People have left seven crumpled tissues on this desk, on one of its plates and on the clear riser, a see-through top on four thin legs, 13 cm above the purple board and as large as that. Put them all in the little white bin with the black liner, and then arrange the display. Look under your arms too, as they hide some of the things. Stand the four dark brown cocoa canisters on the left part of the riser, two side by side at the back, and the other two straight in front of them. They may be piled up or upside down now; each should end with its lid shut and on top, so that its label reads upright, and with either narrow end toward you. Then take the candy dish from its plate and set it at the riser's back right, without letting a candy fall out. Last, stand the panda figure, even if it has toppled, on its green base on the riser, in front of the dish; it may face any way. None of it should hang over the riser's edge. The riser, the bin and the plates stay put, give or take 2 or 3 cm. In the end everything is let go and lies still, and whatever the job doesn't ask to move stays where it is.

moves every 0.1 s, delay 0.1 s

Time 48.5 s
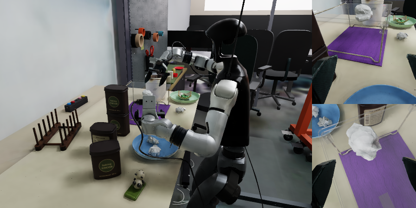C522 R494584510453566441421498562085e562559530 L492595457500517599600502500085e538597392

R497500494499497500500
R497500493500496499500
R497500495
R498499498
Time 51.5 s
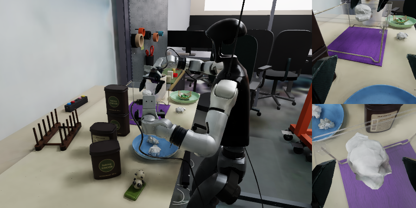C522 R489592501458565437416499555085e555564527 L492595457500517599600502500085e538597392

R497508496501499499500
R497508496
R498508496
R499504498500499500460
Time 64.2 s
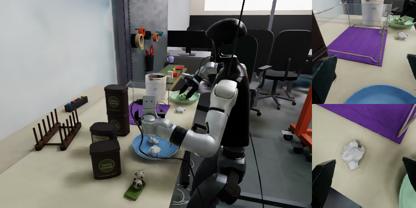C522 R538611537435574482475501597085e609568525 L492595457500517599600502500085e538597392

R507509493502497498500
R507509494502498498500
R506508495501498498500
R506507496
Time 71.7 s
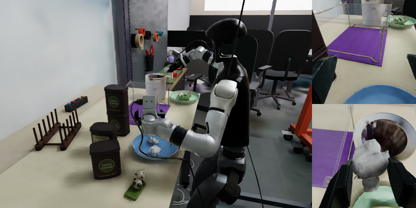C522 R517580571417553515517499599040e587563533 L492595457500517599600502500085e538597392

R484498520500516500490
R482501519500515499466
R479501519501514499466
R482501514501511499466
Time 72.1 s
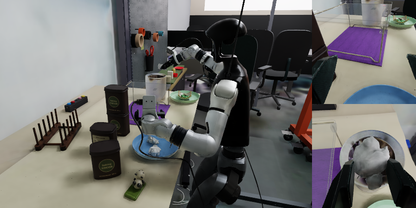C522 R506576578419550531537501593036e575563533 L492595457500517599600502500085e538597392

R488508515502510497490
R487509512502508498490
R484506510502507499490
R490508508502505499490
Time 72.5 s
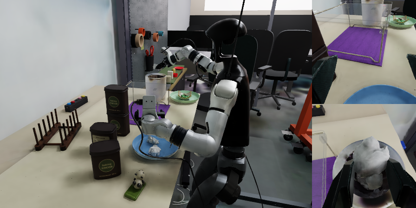C522 R501579582424551540547500589036e568563532 L492595457500517599600502500085e538597392

R495510505502503499490
R497508503
R495506501
R494501500
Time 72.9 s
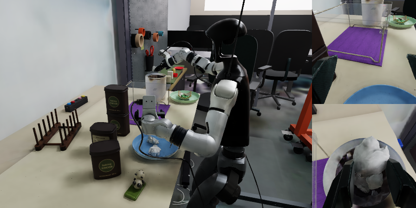C522 R501583584426551543549499587036e565564531 L492595457500517599600502500085e538597392

R496503499
R497505499
R496505497
R495501497
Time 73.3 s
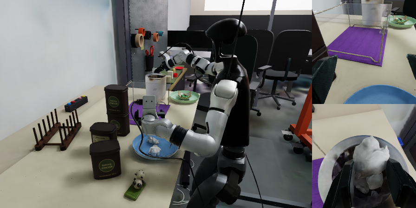C522 R501585585426552543550498587035e565565531 L492595457500517599600502500085e538597392

R495497497
R495496497
R496496497
R496496497
R496496497
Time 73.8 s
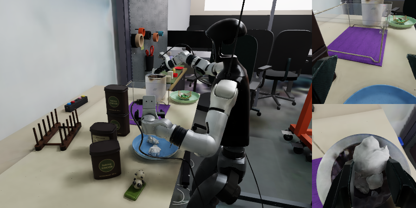C522 R501586584426551543550498587035e565566531 L492595457500517599600502500085e538597392

R496497498
R496497498
R496497498
R496496498
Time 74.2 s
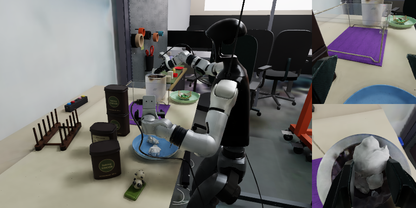C522 R501586584426552543550498587035e565566531 L492595457500517599600502500085e538597392

R496496498
R496496498
R496496497
R496496497
R496496497
R496497498
R497497498
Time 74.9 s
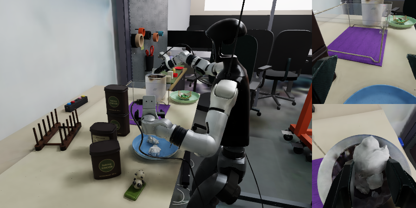C522 R501586584426551543550498587035e565566531 L492595457500517599600502500085e538597392

R497497498
R496497498
R496497498
R496497498
R496496498
R496496498
R496496497
R496496497
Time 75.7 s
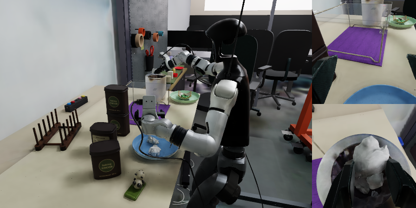C522 R501586585426552543550498587035e565566531 L492595457500517599600502500085e538597392

R496496497
R496497498
R497497498
R497497498
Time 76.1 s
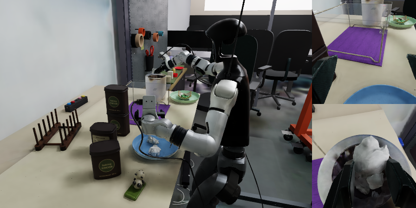C522 R501586584426551543550498587035e565566531 L492595457500517599600502500085e538597392

R496497498
R496497498
R497497498501500500524
R496496498501500500524
R496496497501499501519
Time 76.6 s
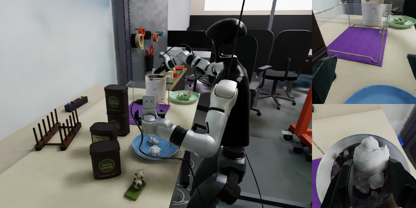C522 R501586585427552544550498586054e565566531 L492595457500517599600502500085e538597392

R496497497
R496496497
R496495498
R496496498
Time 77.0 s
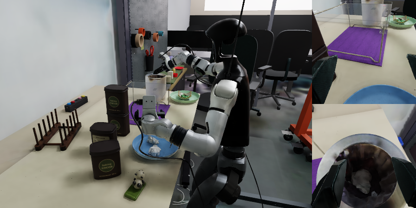C522 R501586584426552544550498586057e565566531 L492595457500517599600502500085e538597392

R496489498 L499495496500498500500
R496481498 L498490493501495500500
R496477495500498499515 L496482488501492500500
R497478494500498498515 L495477485501491500500
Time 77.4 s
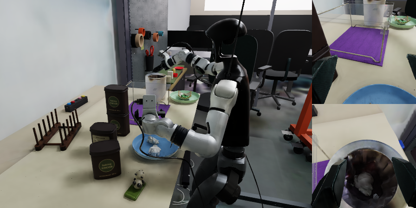C522 R499581584425550543549499587064e564563531 L491593455495517598600501505085e539596391

R491481484500494497508 L491471482501488499500
R486483475501489497500 L488467481502486499500
R487488477501490497500 L491474486502489499500
R484490473501489497500 L487476489501489499500
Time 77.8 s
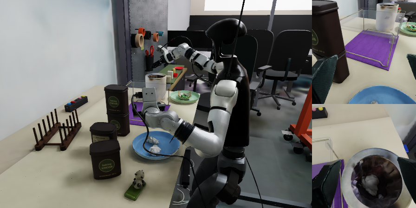C522 R497575579423552537543499590072e562559531 L488584449483516597599501517085e539593388

R481490468501487497500 L481476491500488498500
R477488462501485497500 L477472491500487498500
R485492475501490498500 L485482494500492498500
R486494474501489497500 L480487495500491498500
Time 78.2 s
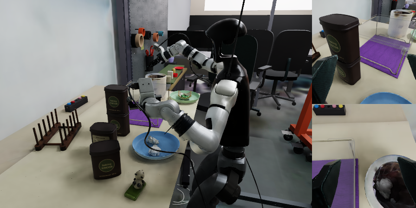C522 R491572569420554525529499596072e560557529 L482575446471516594596500530085e536590387

R484494468501487497500 L472486496500488498500
R480492462502485497500 L467483497499486498500
R483495460502484497500 L468490498499487497500
R485496458502484497500 L469495498499488497500
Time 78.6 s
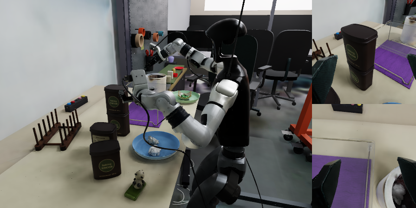C522 R485571556419557511512498599072e557555528 L472568446457516589590500543085e529586389

R486496457502484497500 L470497498499489497500
R487497455501483498500 L473499498498490498500
R489499455501483498500 L476500498498491499500
R491500454501483498500 L479499498498491499500
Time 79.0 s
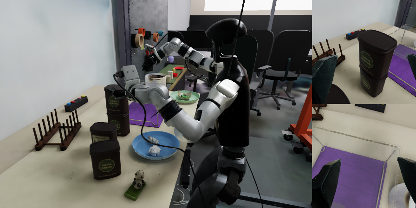C522 R480571542420560497494497600072e554556526 L463566446448517584585499553085e524583393

R493503453502484498500 L483499498498493499500
R495504453502484498500 L487501499499495499500
R496504453501484498500 L489501498499496499500
R497501468501489499500 L492500499499497500500
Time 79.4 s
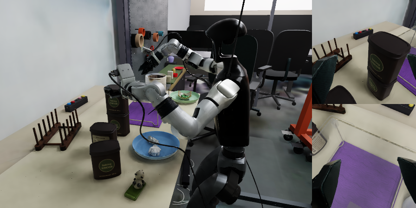C522 R478573527424562483475497597072e553557525 L459566446444519581582499557085e522582394

R498503468501489499500 L495500499
R499506463501487499500 L497500498
R499507455502484499500 L498499499
R499503467501489499500 L498499499
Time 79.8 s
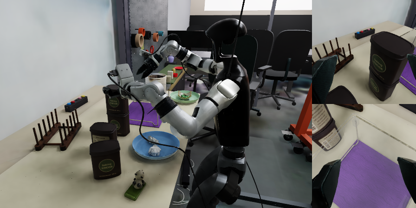C522 R478576517428564474464497593072e551558525 L458566446443519580581499558085e522581395

R500504468501489499500 L498499499
R501506464501488499500 L498499499
R502507456502485500500 L498499499
R502505468501489500500 L498499499
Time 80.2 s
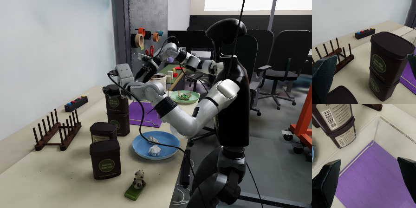C522 R479579503434566463449497586072e549561523 L458566446443519580581500558085e522581395

R502506469501490500500
R503508465501489499500
R504509457501486499500
R503506470501490500500
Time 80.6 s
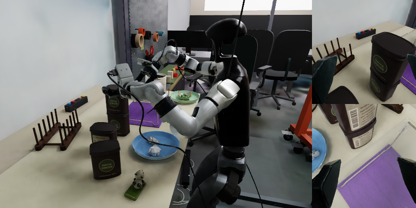C522 R480583492441567455438498578072e547563521 L457566446442519579581500559085e521581395

R504507471501490500500
R505509466501489501500
R506512459501487500500
R504507470501491501500
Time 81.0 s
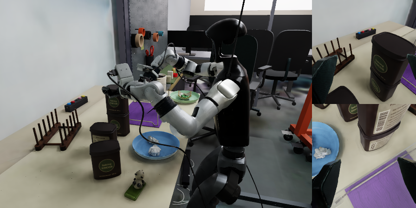C522 R481587483447568450430498571072e545565518 L457566446442519579581500559085e521581395

R505508472501492501500
R508511468500491501500
R510514461500489501500
R507508472500492501500
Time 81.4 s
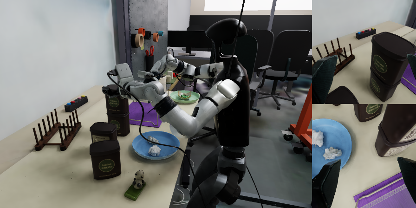C522 R485593470454569444422499563072e543569515 L457566446442519579581500559085e521581395

R508509473500492501500
R510513470500492501500
R513517463500490502500
R509510474500493502500
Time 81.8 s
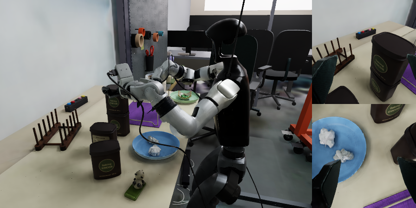C522 R488599461460569440417500555072e542574512 L457566446442519579581500559085e521581395

R510511476500494502500
R512515473499494502500
R515519468499493502500
R509511477500495503500
